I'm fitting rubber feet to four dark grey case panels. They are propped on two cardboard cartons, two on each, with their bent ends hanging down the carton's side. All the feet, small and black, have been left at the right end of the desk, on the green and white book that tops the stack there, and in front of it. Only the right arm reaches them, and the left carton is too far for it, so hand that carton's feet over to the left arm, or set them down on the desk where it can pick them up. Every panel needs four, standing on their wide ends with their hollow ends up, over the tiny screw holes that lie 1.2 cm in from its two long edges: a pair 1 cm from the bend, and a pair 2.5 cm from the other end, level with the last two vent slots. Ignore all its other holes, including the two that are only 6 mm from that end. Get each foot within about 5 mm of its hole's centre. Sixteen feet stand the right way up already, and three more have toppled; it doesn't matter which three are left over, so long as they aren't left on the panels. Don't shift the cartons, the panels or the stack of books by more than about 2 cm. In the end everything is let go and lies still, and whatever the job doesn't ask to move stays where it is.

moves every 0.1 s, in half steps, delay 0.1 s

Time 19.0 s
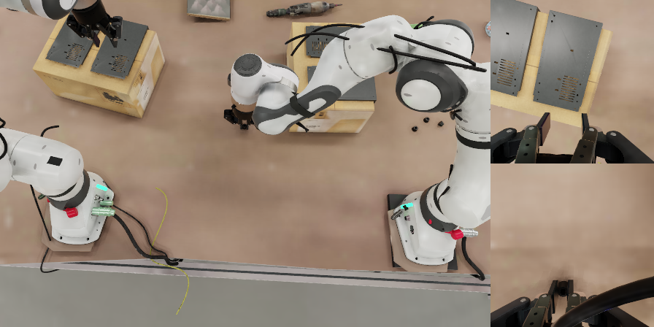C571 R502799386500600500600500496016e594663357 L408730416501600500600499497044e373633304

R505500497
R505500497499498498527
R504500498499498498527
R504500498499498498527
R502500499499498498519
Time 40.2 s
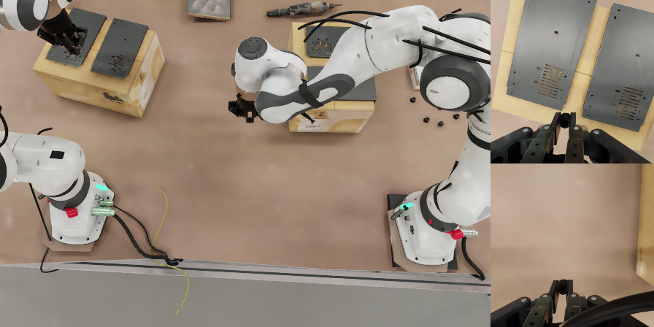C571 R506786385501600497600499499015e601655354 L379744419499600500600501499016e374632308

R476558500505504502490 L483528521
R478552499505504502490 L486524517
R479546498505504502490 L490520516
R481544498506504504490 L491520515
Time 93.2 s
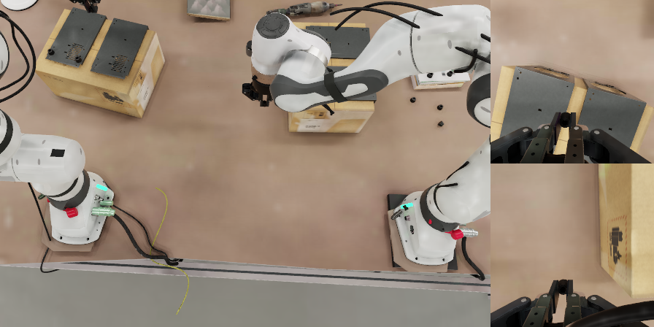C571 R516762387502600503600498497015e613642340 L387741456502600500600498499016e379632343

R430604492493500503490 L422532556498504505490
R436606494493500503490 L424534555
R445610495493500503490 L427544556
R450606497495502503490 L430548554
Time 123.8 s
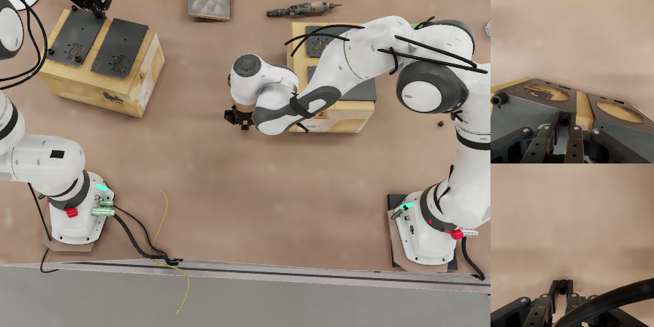C571 R503799385501600500600499497015e594662356 L388758463500600500600500497016e380636356

R500500500498500501528 L500498500499500498529
R500500500498500501528 L500498500499500498529
R500500500498500501520 L501500497499500498519
R499500498498500501511 L501500497499500498509
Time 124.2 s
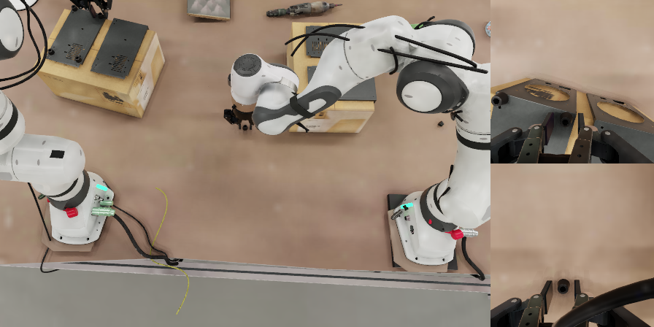C571 R503799386501600500600499497036e594662356 L388757463500600500600500497040e380636356

hold
R498502496
hold
hold
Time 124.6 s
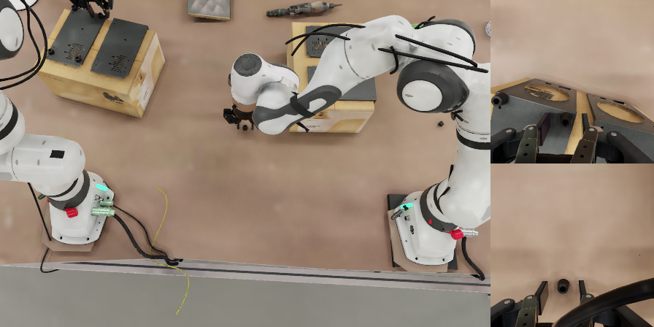C571 R503799386501600500600499497043e594662356 L388757463500600500600500497045e380636356

hold
hold
hold
hold
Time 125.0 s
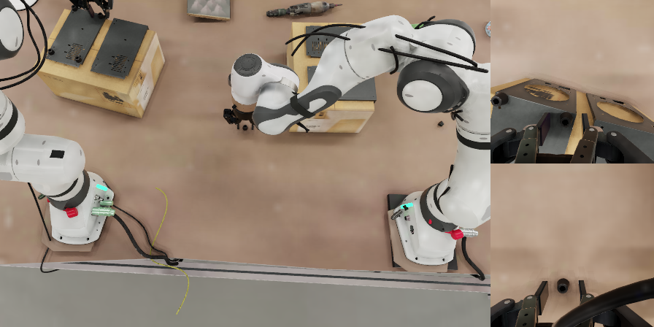C571 R503799386501600500600499497043e594662356 L388757463500600500600500497045e380636356

R500480500500498500489 L503484497
R500460500500498500489 L506470495
R503432503500500500491 L518452487
R511410504 L531438481
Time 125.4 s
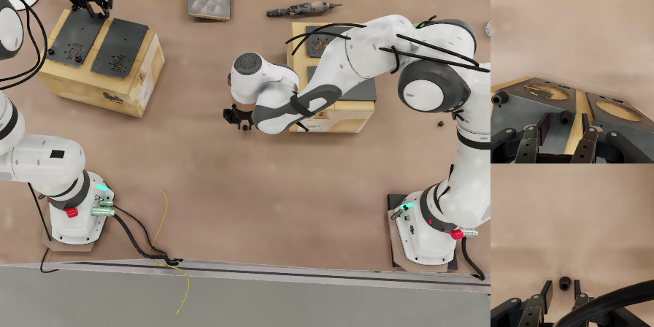C571 R502797385499600499600501497032e595661356 L388756463501600499600499497045e380636356

R520396506 L548438471
R529392506 L560444463
R535394504 L564454457
R545398506 L566466452
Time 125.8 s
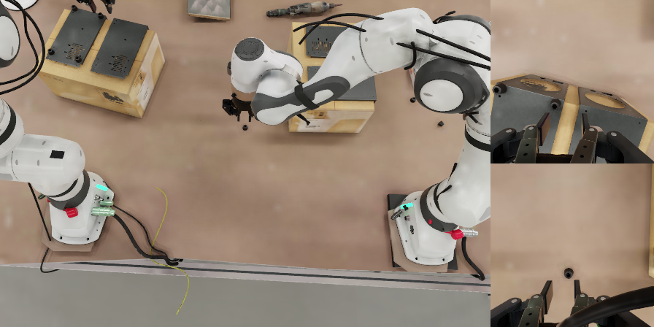C571 R502783387498600499600502496032e600655352 L394748460501600499600499495045e381634351

R550402508 L566476447
R554404508 L564482444
R562410511 L564488444
R569412512 L564490442
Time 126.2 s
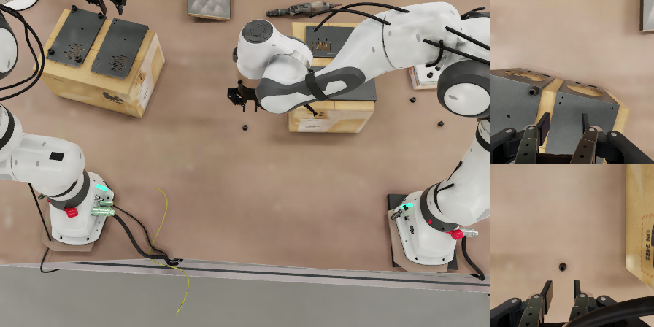C571 R507769388499600499600501496032e607648347 L404745455501600499600499495045e382633346

R573416515 L564492442501494502500
R580424516 L564494442502494504500
R587430517 L564496444502494504500
R590436518 L563498445
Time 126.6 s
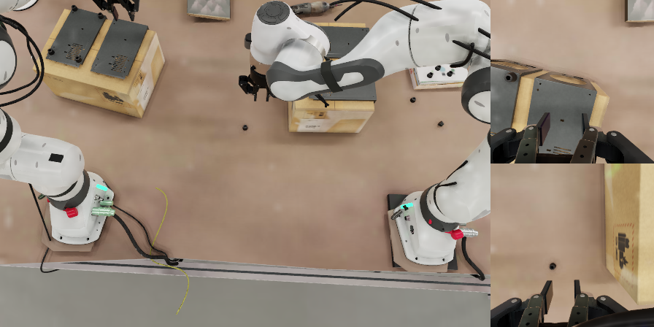C571 R516758391499600499600501496032e614642341 L414744449501600498600499495045e383632342

R596442517 L561500446
R599448518 L561504446
R601452517 L559504446
R603458518 L562508447504496500500
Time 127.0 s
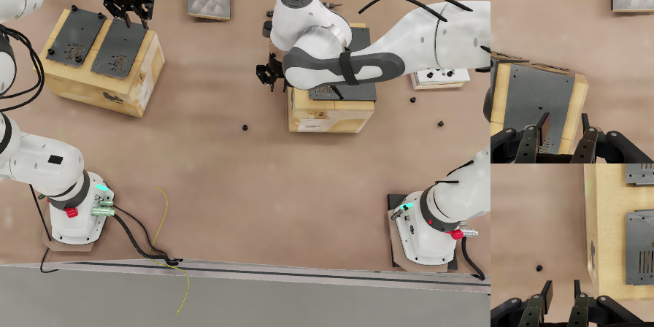C571 R528751395499600499600501497032e620637333 L424744442500600498600500495045e384631339

R605462518 L562510447504496500500
R605466518 L561512450504494500500
R607468517 L560516454506494499500
R606470515 L561518456506494499500
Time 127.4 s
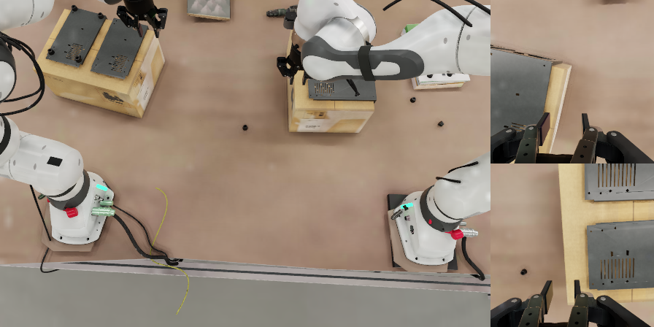C571 R542747398499600499600501497032e626634326 L433746435500600496600500494045e385631338

R603472514 L561520456506494499500
R605474513 L561522456506494499500
R604476511 L562524458506494499500
R604478510 L562526458506494499500
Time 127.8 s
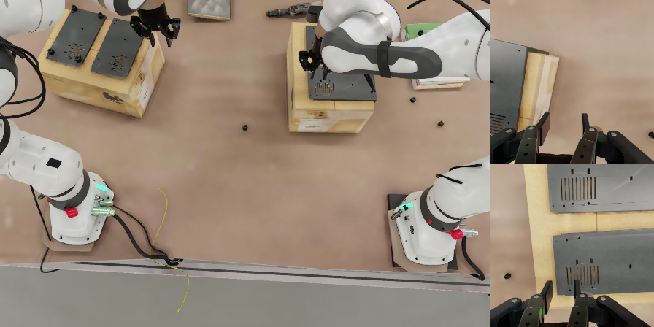C571 R556744401500600499600500497032e630632318 L442748428499600496600500495045e387631337

R604482510 L563530460506494499500
R603484508 L566532461506496499500
R602486506 L565536464505496497500
R602488506 L565538464505496497500
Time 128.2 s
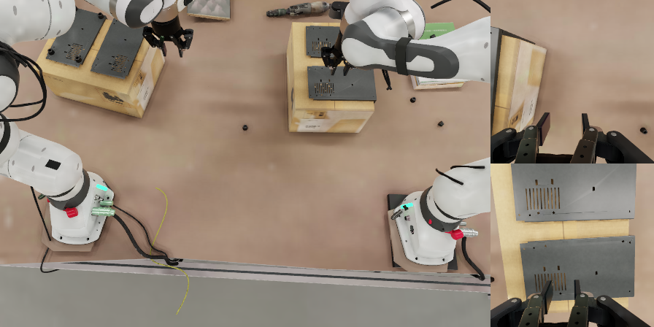C571 R571744404500600499600500496032e634631312 L451751422499600497600501495045e388631336

R602492506 L565540464505494497500
R599494505 L565540464505494497500
R599500505 L565540464506494499500
R597504506 L565540464504496500500
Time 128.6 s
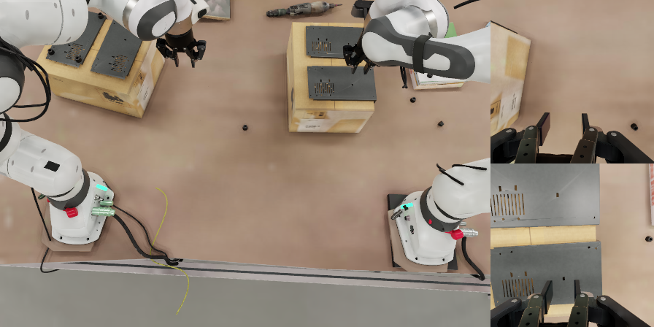C571 R586744405500600499600500496032e637631307 L459756416500600497600500495045e391632338

R596506508 L561540465504496500500
R595512511 L562540467507496501500
R595518516 L563540469507498501500
R593522516506498499500 L564540471507498501500
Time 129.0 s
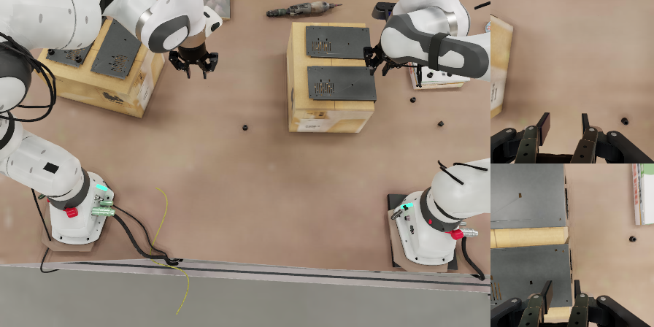C571 R600747405499600497600500496032e638632305 L468761409500600496600500496045e393633341

R592528519505496497500 L564540472507498501500
R592534519507496497500 L567540473506498499500
R591536520507496497500 L568540475506498499500
R587544522505498497500 L570542474506498499500
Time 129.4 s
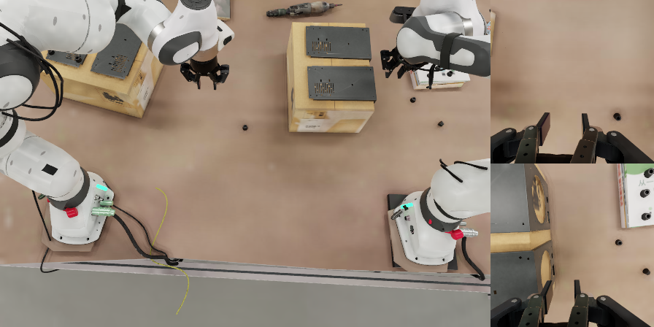C571 R614752406499600498600501496032e640631305 L475766403500600496600500496045e397634344

R585550522505498496500 L571544472506498499500
R582556524505498496500 L571544472506498499500
R578564526 L571546472506498499500
R576570527 L571548472506496499500
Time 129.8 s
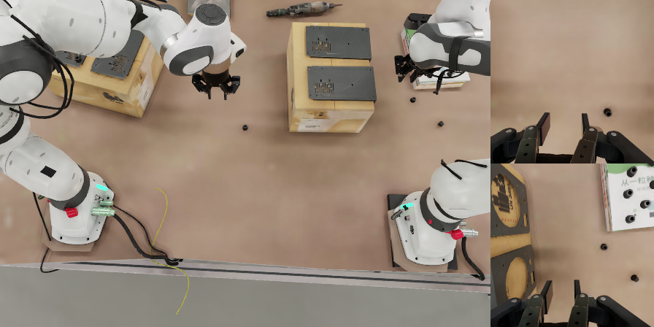C571 R625759407499600499600501496032e640631307 L483771397499600497600501496045e401636347

R574572527 L572548474505496497500
R571576529 L572552474505498497500
R568578528 L570554474505498497500
R566580529 L567556473505498497500
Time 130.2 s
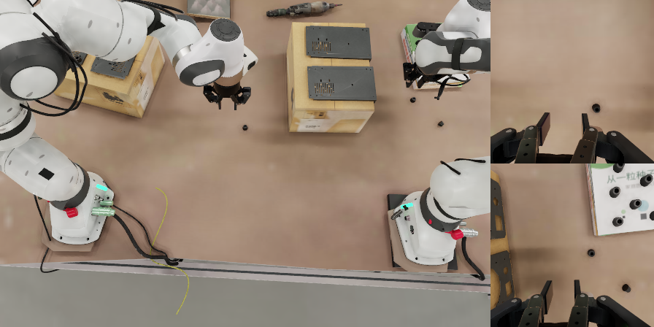C571 R635770408499600500600501495032e641631316 L491777392499600497600501496045e407640352

R561582527 L564558477505498497500
R554578526 L558556482507498497500
R542566525 L549548491507498497500
R533556524 L540544497507498497500
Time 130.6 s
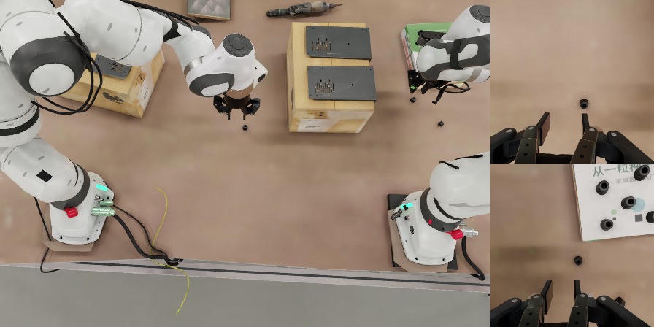C571 R643781409499600500600501495032e642633327 L497785387499600497600501496045e412644355

R527546525 L533538500505498497500
R523538527 L529534502507498497500
R520530528 L528528503507498497500
R517526527 L524524504507498497500
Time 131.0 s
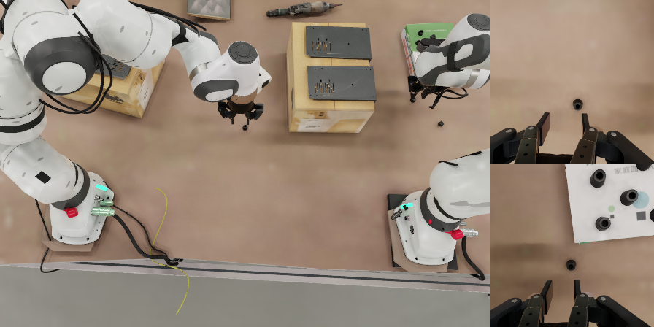C571 R646787409499600499600500496032e642634334 L500789385499600496600501496045e416647358

R515524528 L521522503507498497500
R513522527 L520522506507498497500
R513522527 L520520504507498497500
R510520526 L520520504507500497500
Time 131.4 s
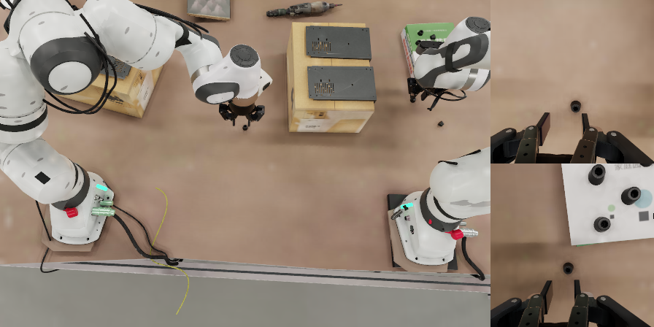C571 R647791409500600499600500496032e642635337 L500792385499600496600501497045e417648359

R510518526 L520518504507500497500
R510514526 L520514504507500497500
R508508527 L518510505507498497500
R507506525 L518508505507498497500
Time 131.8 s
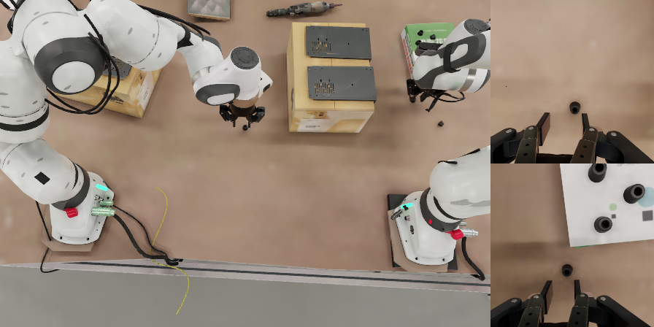C571 R647793409500600499600500496032e642636340 L501793385499600497600501496045e418649359

R507504525 L518506505507498497500
R507504525 L514506502
R507504521 L510506502
R505504515 L505504502
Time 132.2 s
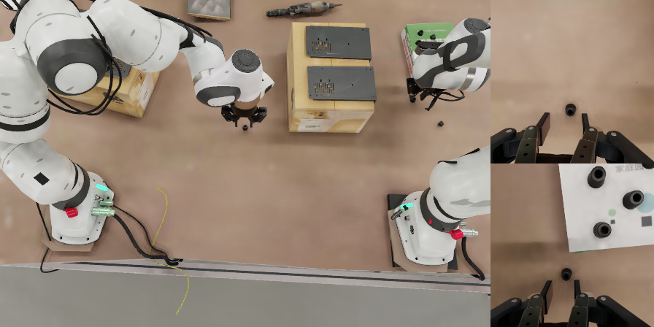C571 R648793411500600500600500497032e642636341 L502794385500600499600500497045e419649359

R503502507
hold
hold
R498498496
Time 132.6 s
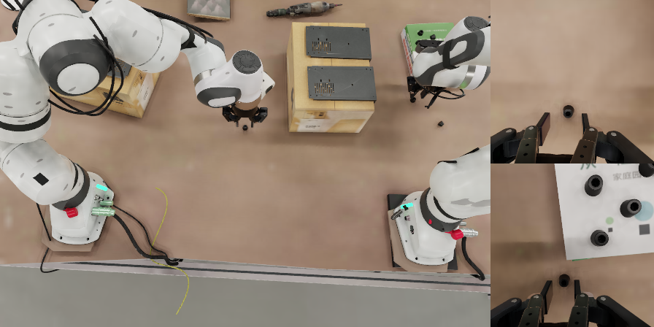C571 R648793413500600500600500497032e642637342 L503795386500600500600500497045e420650359

R497498497
R497498497
R497498497
R497498497
R498498496
R498498496
hold
hold
hold
R501498497
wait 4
R499506498 L500508500
R500516500 L500518500
R500520500 L500522500
R500526500 L503526501
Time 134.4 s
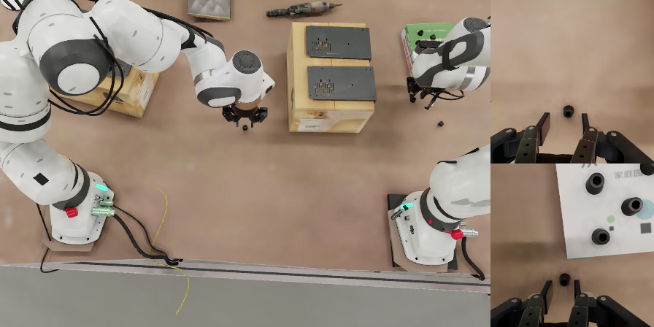C571 R648794412500600501600500497032e642637343 L503795386500600500600500497045e420650359

R499530503 L503528503
R499532503 L504528505
R500532504 L507526506
R498532505 L507524506
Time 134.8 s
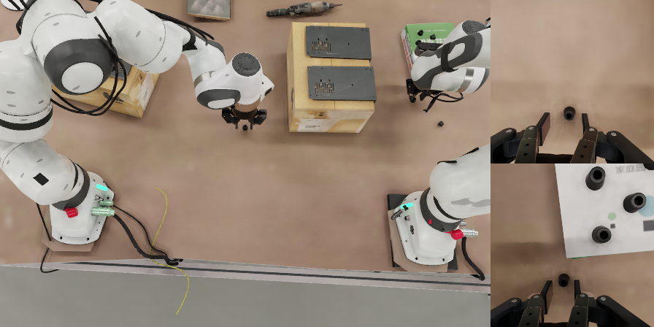C571 R648796412501600501600499497032e642638344 L502798385500600499600500497045e421651360

R498528505 L509520505
R496524506 L509518505
R497520508 L509514505
R497516508 L509510505
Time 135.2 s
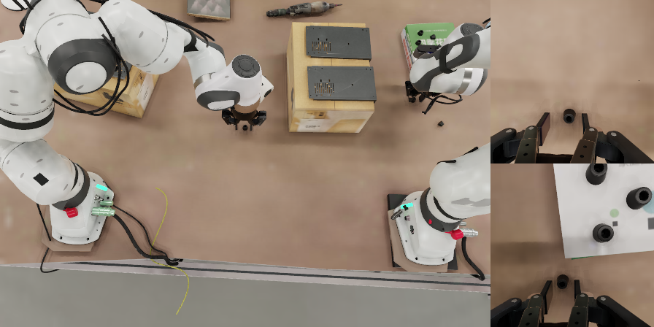C571 R649798411501600501600499497032e642639346 L502800385500600499600500497045e422652361

R497516508 L509508505
R495514509 L507508506
R495514509 L506506504
R498510510 L505506502
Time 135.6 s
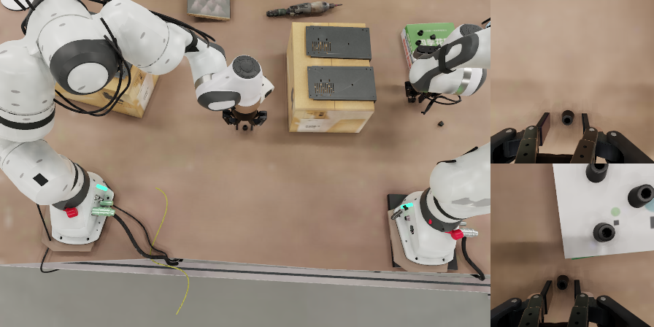C571 R648799411501600501600499497032e642639347 L503800385500600499600500497045e422653361

R500506509 L503504501
R503502505
hold
hold
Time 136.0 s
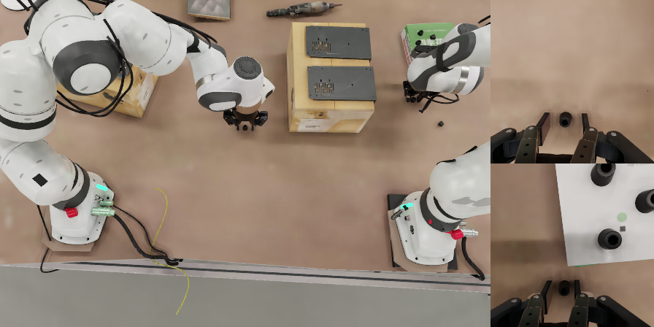C571 R648800413500600500600500497032e642640349 L504801386500600500600500497045e423654361

R503498497
R501498497
R501498497
R498498496
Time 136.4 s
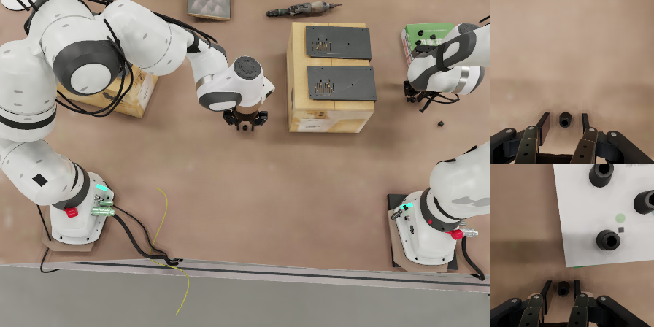C571 R648800413500600500600500497032e642640349 L504801386500600500600500497045e423654361

R498498496
R498498496
R501498497
R501498497
R501498497
R501498497
R500498496
R501498497
R498498496
R499498498
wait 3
R499496498500500500468 L498498501500500500460
R499496498500500500468 L498498501500500500460
R499498498500500500470 L498498501500500500460
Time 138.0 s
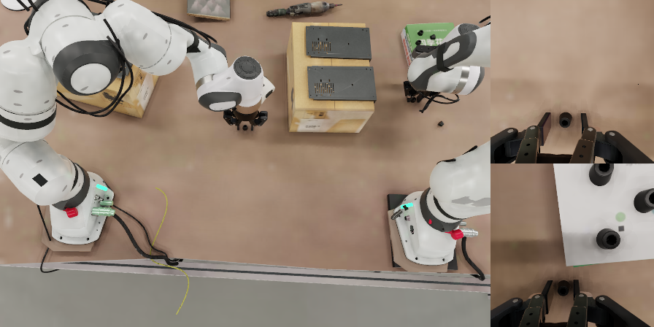C571 R648800413500600500600500497025e642640349 L504801386500600500600500497037e423654361

R500498500500500500480 L498498501500500500469
R500500500498500501484 L498498501500500500479
R500500500498500501484 L498498501500500500484
R500500500498500501484 L498498501500500500484
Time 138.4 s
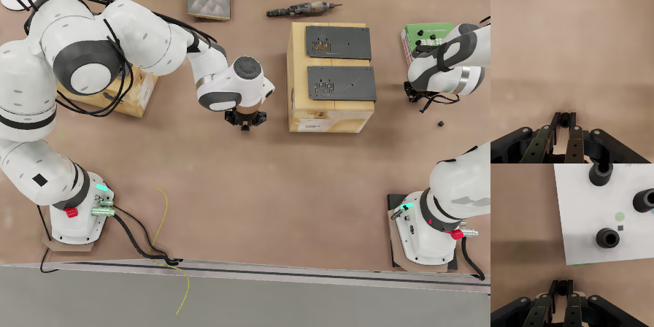C571 R648800413500600500600500497016e642640348 L504801386500600500600500497016e423654361

L498498501500500500485
hold
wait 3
R497480503 L497486499
R495460503 L494472501
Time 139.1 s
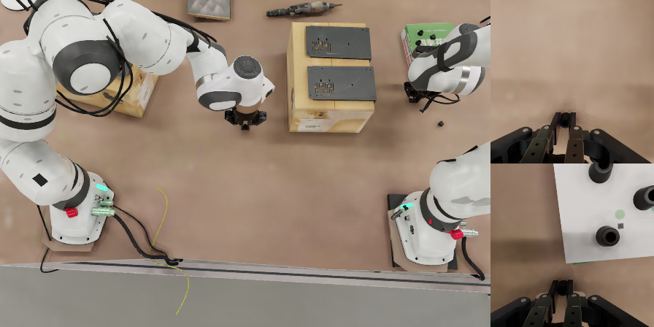C571 R648800412500600499600500497016e643639348 L504801386500600500600500497016e423653361

R487434501 L485454507
R480416496 L476442509
R465392490 L457430517
R450378481 L444422521
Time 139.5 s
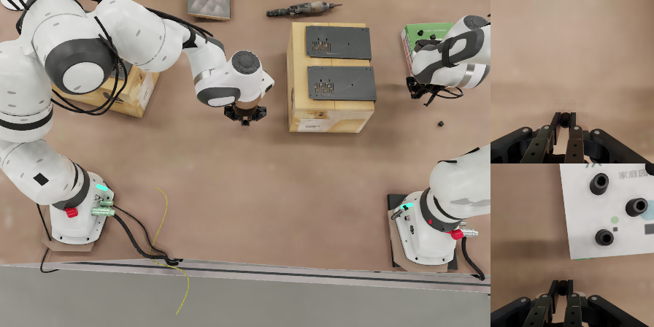C571 R647792413499600499600501498016e642637340 L503796389501600501600499498016e420651360

R440382475 L439426521495502503490
R437394469503502497490 L439434520495502503490
R442410470504504494490 L443444515495502503490
R442422470502504495490 L444452513495502503490
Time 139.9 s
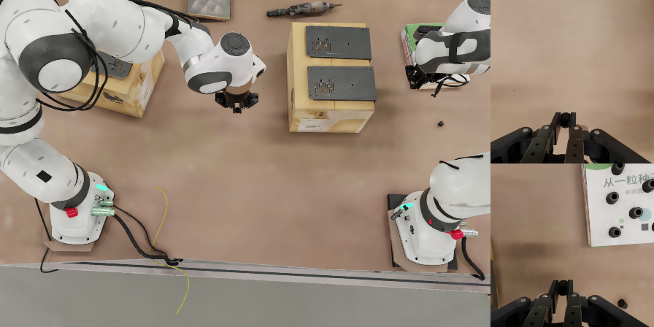C571 R638774411498600499600502499016e641632324 L496785395501600502600499498016e412644357

R441428472502504495490 L447456514495502503490
R442432474502504495490 L447458514495502503490
R436434477503504497490 L448458515494502501490
R431436479503506497490 L448456515494502501490
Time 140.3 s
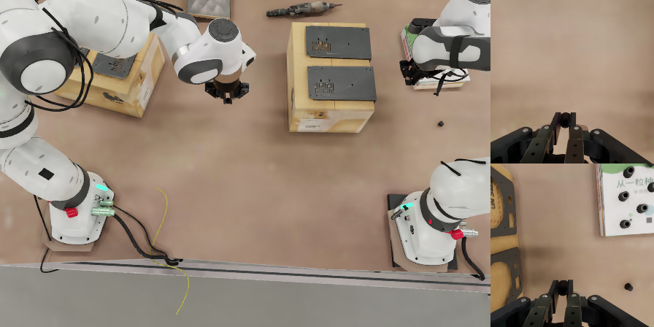C571 R629763408499600499600501500016e640631311 L489779400500600502600500498016e407641354

R427440481503506497490 L448458515494502501490
R422442483502506499490 L448458517
R417446488502506499490 L448458517
R416448490502508499490 L450460516
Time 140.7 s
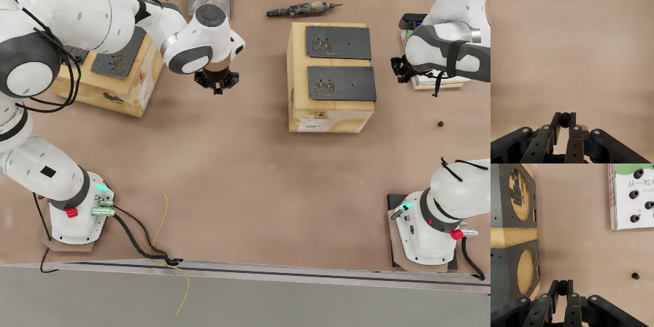C571 R619754404500600499600500500016e640632302 L481774405500600502600500498016e402638351

R411456493502508499490 L450460516
R406460493500508500490 L448460517
R404466493500506500490 L449462519
R403472494500506500490 L450462521
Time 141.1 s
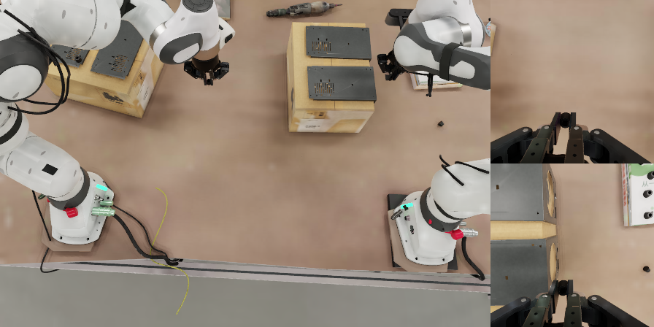C571 R606747402500600500600500500016e640632298 L474768410500600502600500498016e398635347

R401476495500506500490 L448462522
R400482498500508500490 L450464521
R398488499500508500490 L450462521495502498490
R394494500497508499490 L452462520495504498490
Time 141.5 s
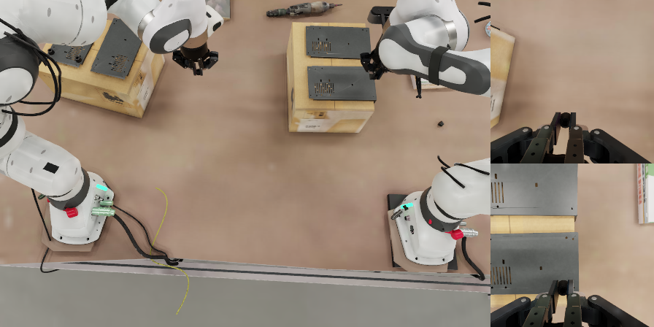C571 R593742400500600501600500500016e639632297 L466763416499600502600501498016e394634344

R393500501497506499490 L451464518495504498490
R391506502496506500490 L451464518495502498490
R388510501496506500490 L451464518495502498490
R388514501496508500490 L454466519495502498490
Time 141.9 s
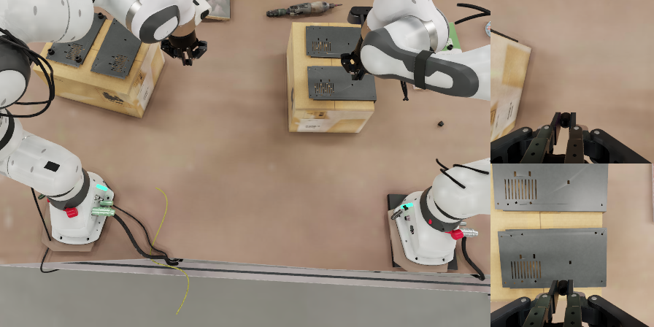C571 R579741398501600502600499500016e637632300 L458758421499600502600501498016e391632341

R387516499496508502490 L454466519494502496490
R385518500496508502490 L454466519494502496490
R388520501498506501490 L455468521492504497490
R386522502498506501490 L455468521492504497490
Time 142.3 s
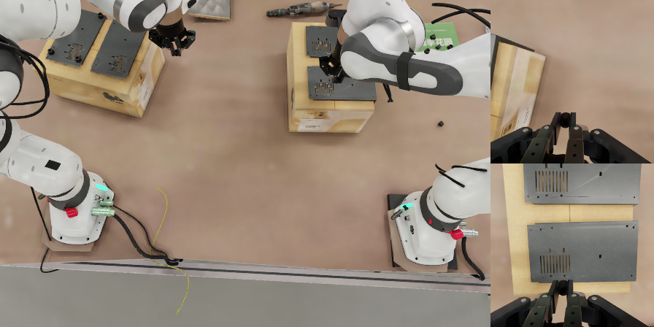C571 R565741395500600500600500500016e634632306 L450753426499600503600502498016e389632338

R385524504500506500490 L456468525494504496490
R388526505500506500490 L459470526494502496490
R386530506500506500490 L460470527494502496490
R384534507502506499490 L459472530493504494490
